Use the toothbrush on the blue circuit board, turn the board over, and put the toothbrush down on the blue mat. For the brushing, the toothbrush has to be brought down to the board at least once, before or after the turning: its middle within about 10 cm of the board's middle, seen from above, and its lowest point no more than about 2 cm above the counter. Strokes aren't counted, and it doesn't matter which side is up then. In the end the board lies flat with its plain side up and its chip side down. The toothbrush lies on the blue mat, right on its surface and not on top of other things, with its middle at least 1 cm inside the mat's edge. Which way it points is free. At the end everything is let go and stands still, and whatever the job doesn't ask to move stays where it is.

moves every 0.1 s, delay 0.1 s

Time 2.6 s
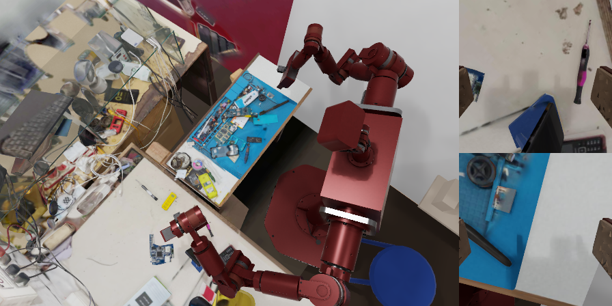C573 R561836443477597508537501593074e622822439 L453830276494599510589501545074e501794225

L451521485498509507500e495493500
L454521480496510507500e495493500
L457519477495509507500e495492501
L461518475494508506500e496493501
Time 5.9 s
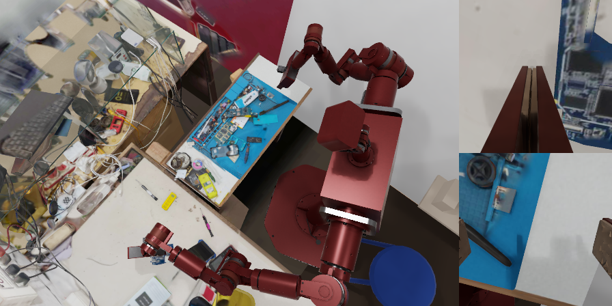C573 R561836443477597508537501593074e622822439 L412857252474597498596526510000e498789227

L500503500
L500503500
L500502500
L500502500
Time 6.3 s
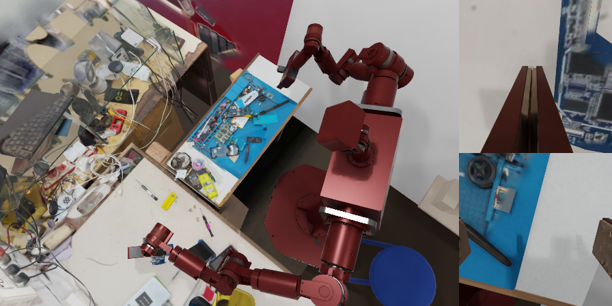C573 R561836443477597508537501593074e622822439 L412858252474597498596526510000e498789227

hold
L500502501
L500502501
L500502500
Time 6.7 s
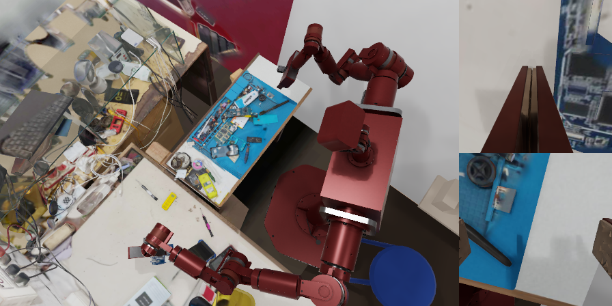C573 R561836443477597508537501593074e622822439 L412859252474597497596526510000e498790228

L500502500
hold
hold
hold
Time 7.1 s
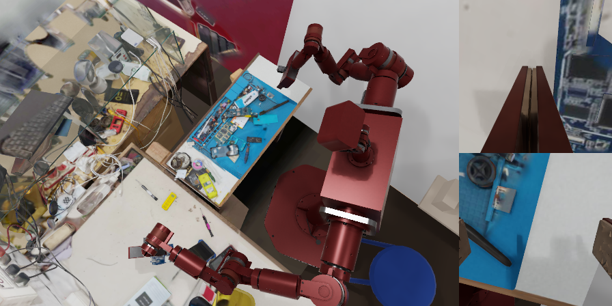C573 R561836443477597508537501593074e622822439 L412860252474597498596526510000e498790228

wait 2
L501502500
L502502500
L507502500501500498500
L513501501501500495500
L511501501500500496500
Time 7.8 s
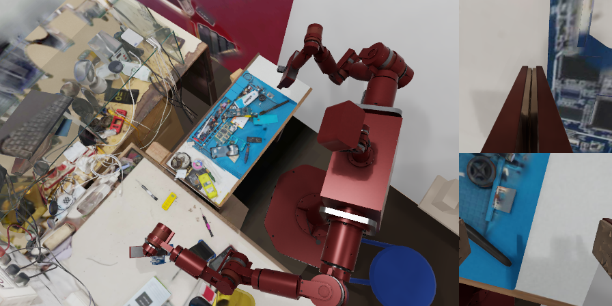C573 R561836443477597508537501593074e622822439 L414861253476597498597524509000e499790228

L510500501500500496500
L513500501501500495500
L510500501501500497500
L510501501500500496500
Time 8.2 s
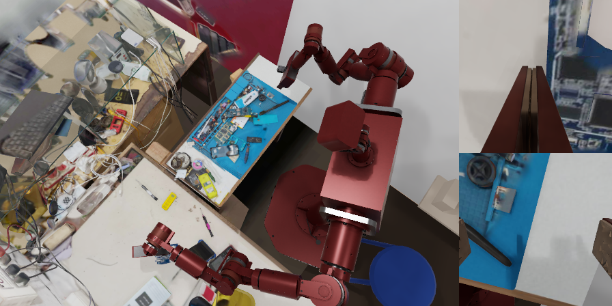C573 R561836443477597508537501593074e622822439 L419861253482598498598518509000e499791227

L513501501500500495500
L510500501500500496500
L511500500501500496500
L513500500501500495500
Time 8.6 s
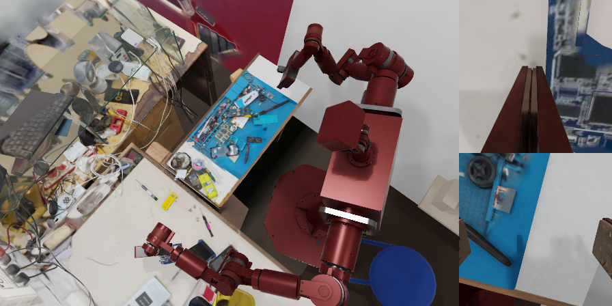C573 R561836443477597508537501593074e622822439 L423861253488599499599512510000e499791227

L510501501500500496500
L503497501
L499493500
L499490503500500498500
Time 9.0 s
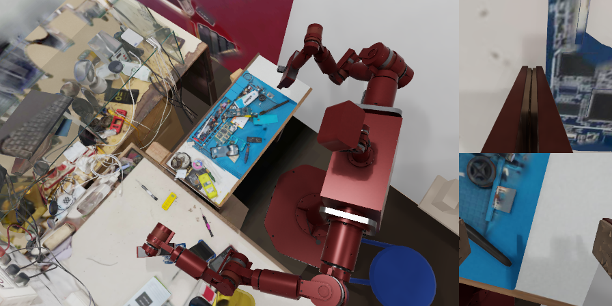C573 R561836443477597508537501593074e622822439 L427861253493600499599508510000e499790227

L501489507501500496500
L502488510501500496500
L502489509500500497500
L502491507500500497500
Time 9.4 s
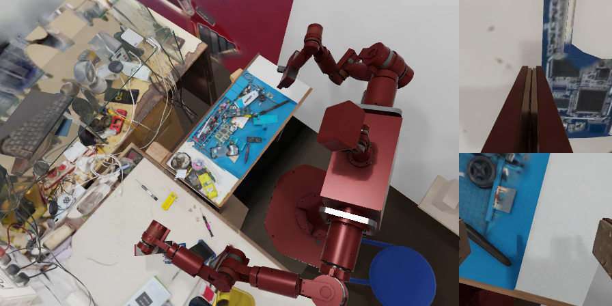C573 R561836443477597508537501593074e622822439 L427856256498600499599502510000e496786230

L502495506
L502497506
L502498506
L501499505
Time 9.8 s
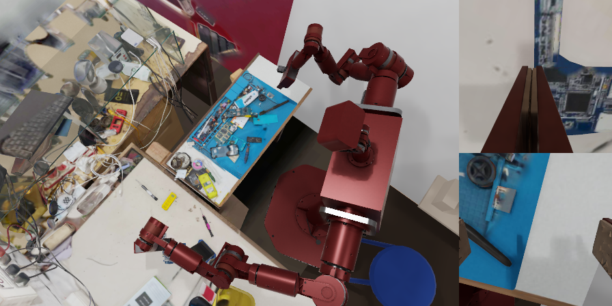C573 R561836443477597508537501593074e622822439 L428854258500600499599500510000e495784233

L501499504
L501499504
L501499504
L501499503
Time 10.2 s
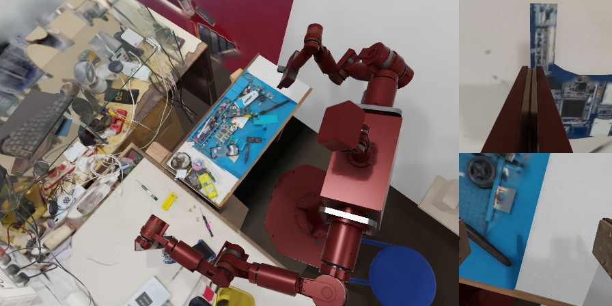C573 R561836443477597508537501593074e622822439 L429854260500600500599500510000e495784234

L501499503
L501499503
L501499502
L501499502
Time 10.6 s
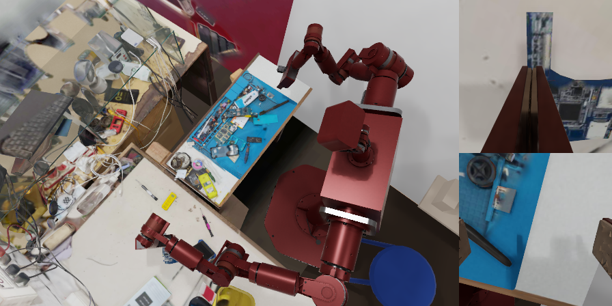C573 R561836443477597508537501593074e622822439 L429854261501600500599500510000e496784234

L501499502
L501499502
L501500502
L501500502
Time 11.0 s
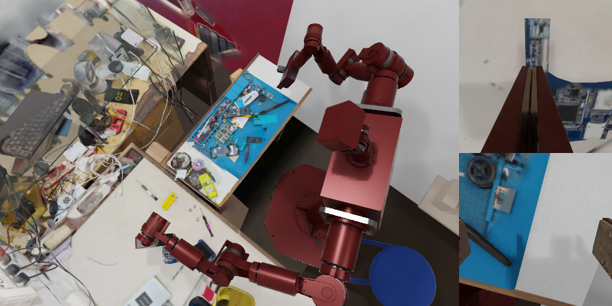C573 R561836443477597508537501593074e622822439 L430853262500600500599500510000e496784235

L500499502
L500499502
L501500503
L501499502
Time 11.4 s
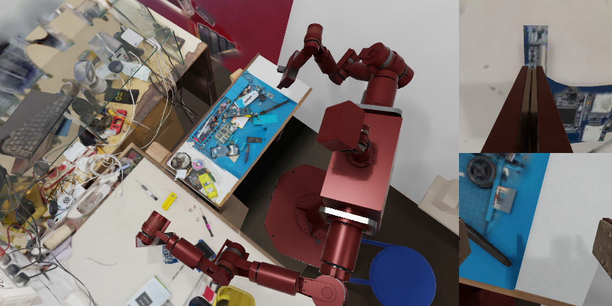C573 R561836443477597508537501593074e622822439 L430853263500600500600500510000e496784235

hold
hold
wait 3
L500504501500500500534
L500507501500500500534
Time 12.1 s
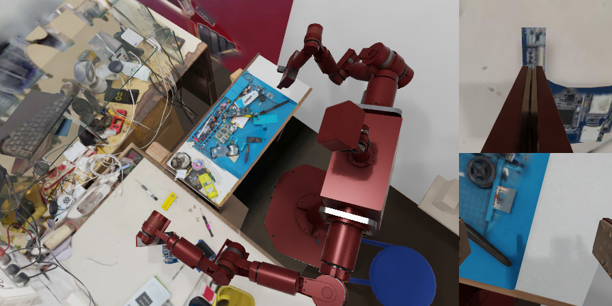C573 R561836443477597508537501593074e622822439 L430853264500600500599500510010e496784236

L500507501500500500514
L501506501
L501505501
L500505500
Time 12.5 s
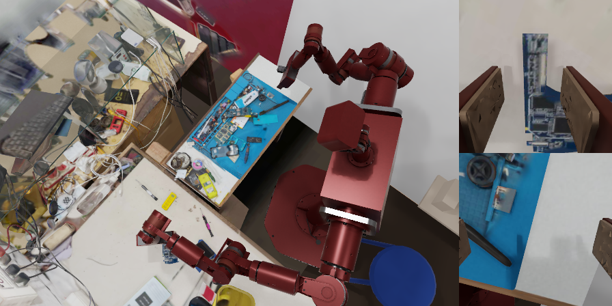C573 R561836443477597508537501593074e622822439 L430855264500600500599500510034e496784236

L500504500
L500504500
L500504500
L500503501
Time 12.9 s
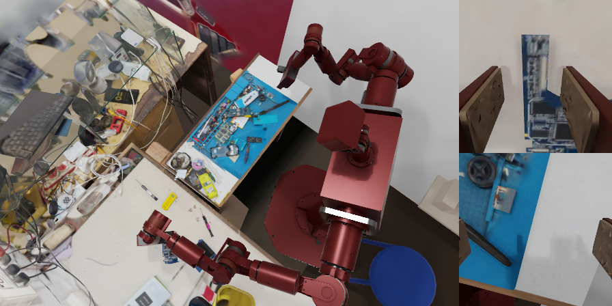C573 R561836443477597508537501593074e622822439 L430857264500600500599500511034e496785237

L500503500
L500503500
L500503500
L500503500
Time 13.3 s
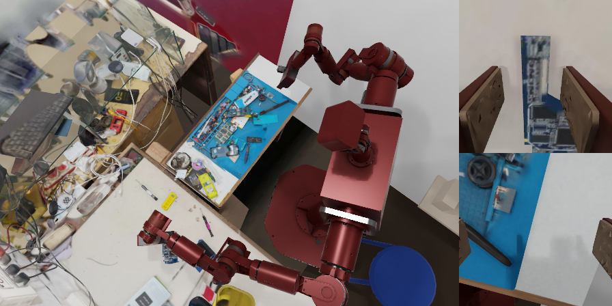C573 R561836443477597508537501593074e622822439 L430858265500600500599500511034e496785237

L500503500
L501502500
L501502500
L500503500
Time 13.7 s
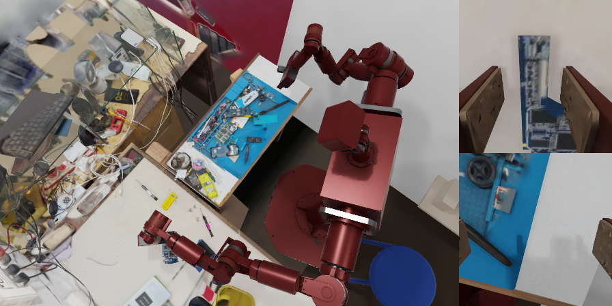C573 R561836443477597508537501593074e622822439 L430859264500600500599500511034e496785238

L500502500
L500502500
L500503500
L500503500
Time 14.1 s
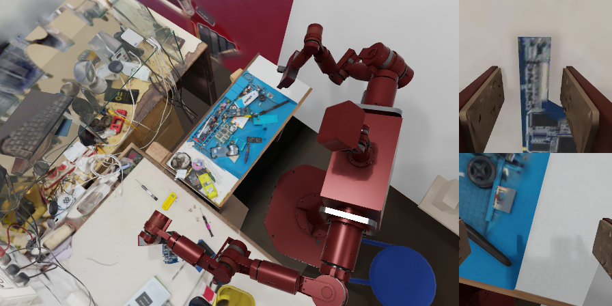C573 R561836443477597508537501593074e622822439 L430860265500600500599500511034e497785238

L500502500
hold
hold
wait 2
L500500500501500500466
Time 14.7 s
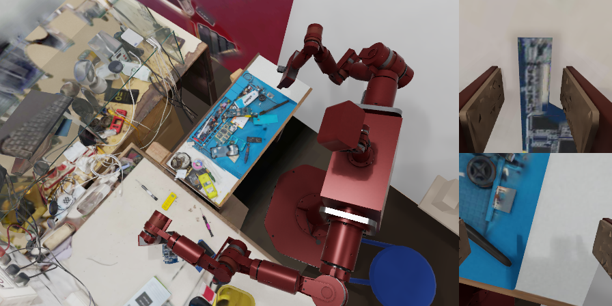C573 R561836443477597508537501593074e622822439 L430861265500600500599500510034e497785238

L500500500501500500466
L500500500500500500484
L500500500500500500484
L500500500500500500484
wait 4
L500494501
L500488501
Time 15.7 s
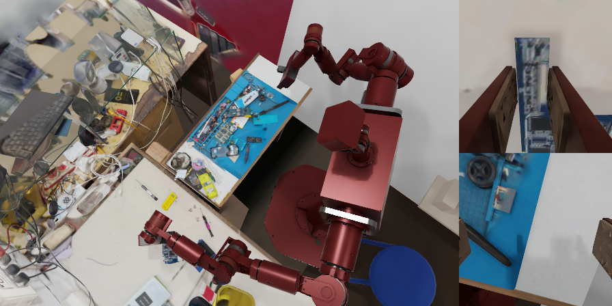C573 R561836443477597508537501593074e622822439 L430861265500600500599500510017e497785238

L500492501
L500492502500502500490
L500489503500503500490
L499487504500503500490
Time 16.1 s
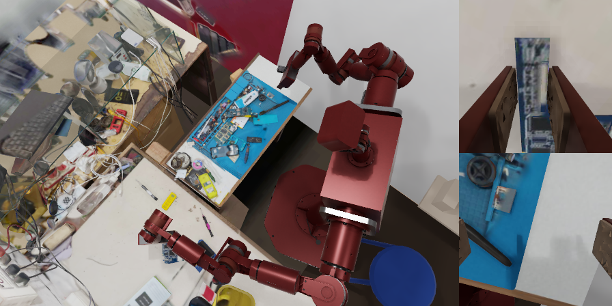C573 R561836443477597508537501593074e622822439 L431857265500600500600500508017e496785238

L500487504500503500490
L500491503
L500492502500502500490
L500488504500504500490
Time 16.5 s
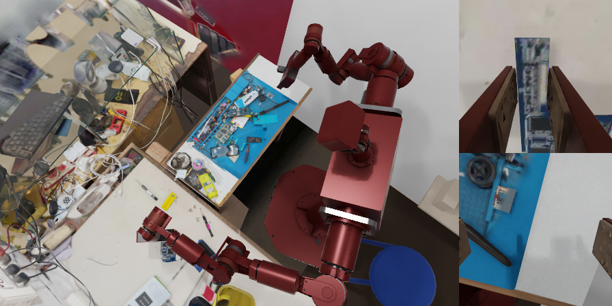C573 R561836443477597508537501593074e622822439 L430852267500600500600500505017e496783238

L499487505500504500490
L499487504500503500490
L500486504500503500490
L500488504500503500490
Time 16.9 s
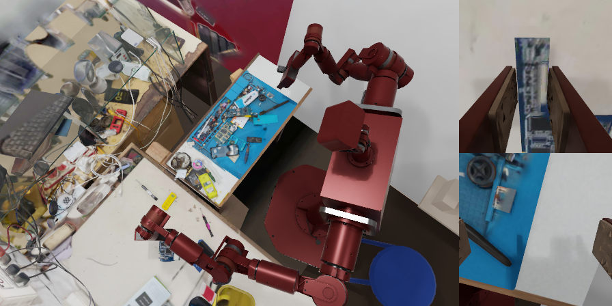C573 R561836443477597508537501593074e622822439 L430847268501600500600499500017e495781238

L500489504500503500490
L500487505500503500490
L499486505500504500490
L499487505500504500490
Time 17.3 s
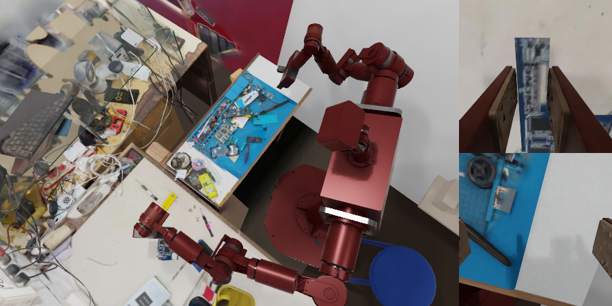C573 R561836443477597508537501593074e622822439 L430842270500600500600499495017e494779239

L500487505500503500490
L500488505500503500490
L500493502
L500498501
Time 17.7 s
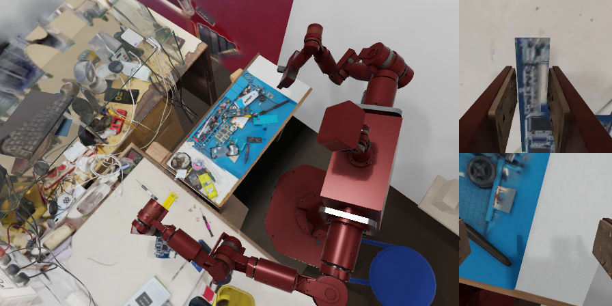C573 R561836443477597508537501593074e622822439 L430836272500600500599500490018e493776240

hold
hold
L500501504501500501490e501502498
L501503515505500501490e501505498
L503505529509500501490e503507499
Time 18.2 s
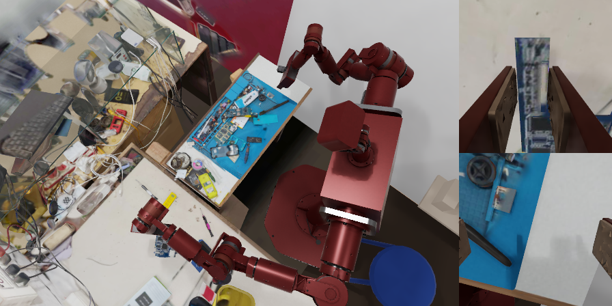C573 R561836443477597508537501593074e622822439 L430836274499600502599501489018e493776240

L507506544513500502490e504510498
L512506557518500501490e505513497
L519503567521500499490e506514498
L527498575524500497490e507515498
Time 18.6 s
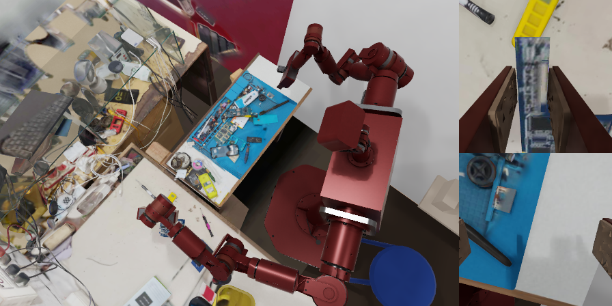C573 R561836443477597508537501593074e622822439 L434838295498597525599505490018e495780240

L537492579526499494490e508517497
L547485580527498491490e509518496
L555478578528498487490e510518496
L562470572528499484490e511518496
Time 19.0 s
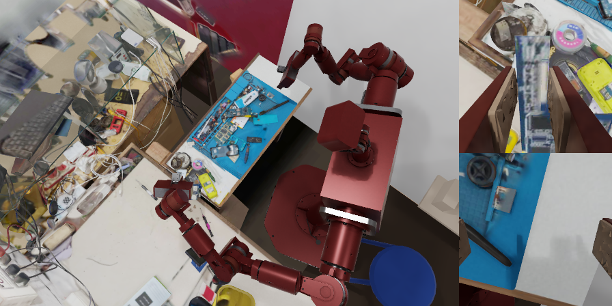C573 R561836443477597508537501593074e622822439 L451832331506579561600498493018e498788238

L567463563526498480490e511518496
L569459554524498477490e512518496
L567457544522499475490e512517496
L562456533519499474490e511515495
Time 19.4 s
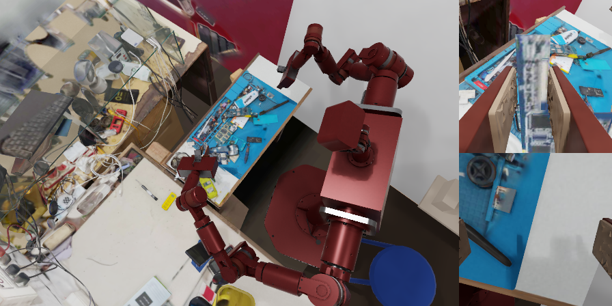C573 R561836443477597508537501593074e622822439 L479815357523545586595470490017e503795236

L556458523516499474490e511514495
L547462515513500476490e511513496
L539467510511500478490e509511497
L530474506508500482490e507508497
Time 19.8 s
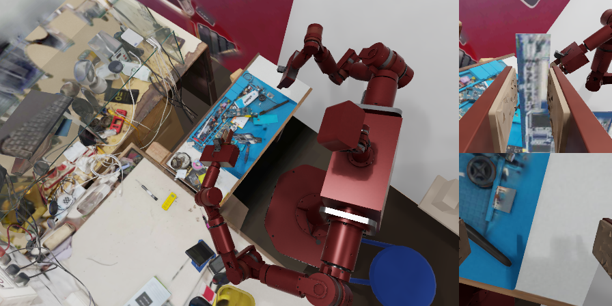C573 R561836443477597508537501593074e622822439 L502797367533512594578440480017e508801235

L521481503505500486490e505506498
L512490502502501492490e503503500
L504497501e501501501
hold
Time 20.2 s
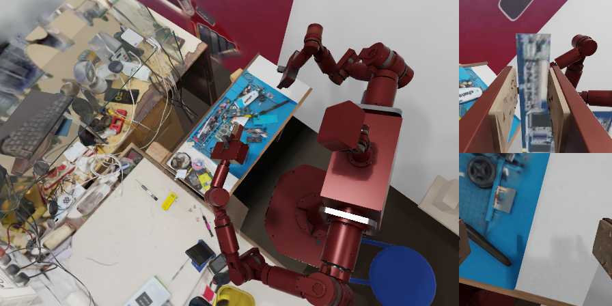C573 R561836443477597508537501593074e622822439 L510790368535500594567430476017e510803234

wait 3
R495500495498498501500e497500498
R482501482492492503500e490501493
R465498464484484506500e481501486
R452492447476478510500e472501481
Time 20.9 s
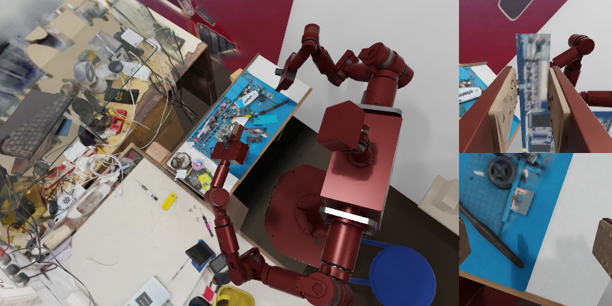C573 R556837437474597497528510596074e619822437 L510790368535500594566429476018e510803234

R444481434471475515500e467499475
R440465424467474520500e464497471
R441450422464475524500e463494469
R447437427463478526500e464492468
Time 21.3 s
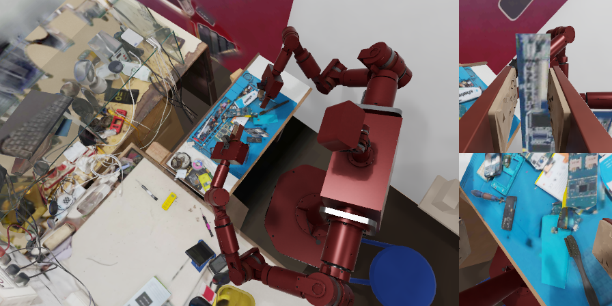C573 R532826407463575445483553583074e605821426 L510790368535500594566429476018e510803234

R454428435463482526500e466490468
R462427449466487524500e470488470
R472436464471491519500e477489475
R480450476477494514500e483491481
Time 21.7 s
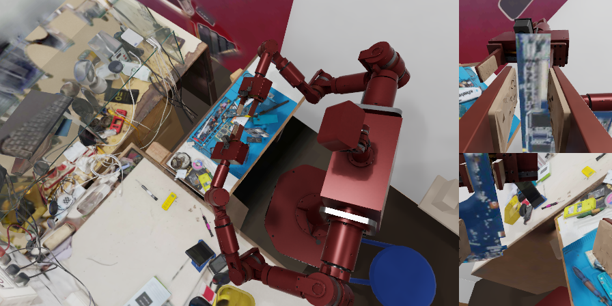C573 R513796382463520409442572539074e592817414 L510790368535500594566429476018e510803234

R490471489487498508500e491495488
R497489497495500503500e497499495
R499498499
hold
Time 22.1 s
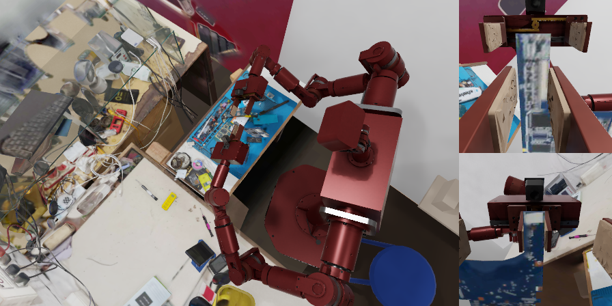C573 R509785377465501406434571525074e588815409 L510790368535500594566429476018e510803234

hold
hold
R499500496500499500461
R497500493500499500461
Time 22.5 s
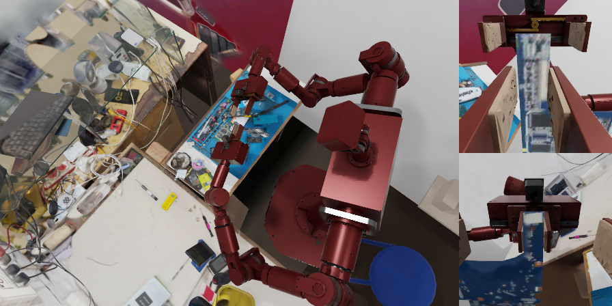C573 R509785377465500406434571525061e588815409 L510790368535500594566429476018e510803234

R496499492500500501487
R497499493
R498500494
R497500495
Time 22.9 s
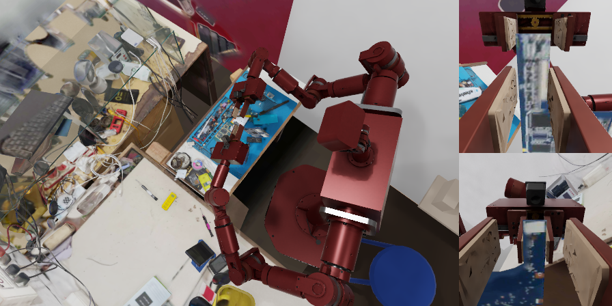C573 R508785374466499406433570524036e587815407 L510790368535500594566429476018e510803234

R497499495
R498500495
R499500496
R499500496
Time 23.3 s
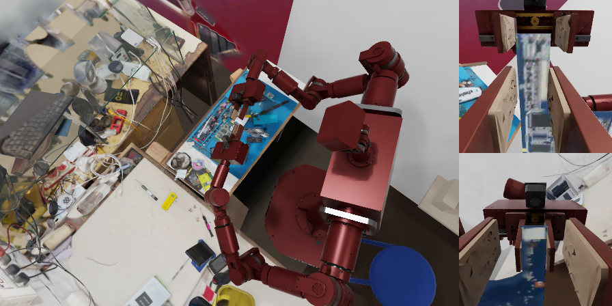C573 R507785372466499406433570524036e587814406 L510790368535500594566429476018e510803234

R498500497
R498500497
R499500498
R500500498
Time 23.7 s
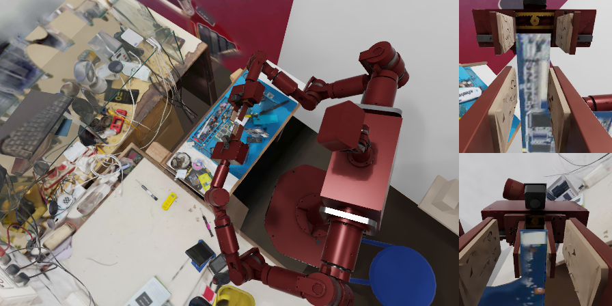C573 R506785371466500406433570524036e587814405 L510790368535500594566429476018e510803234

R499500498
R499500498
R499500498
R499500497e501501504
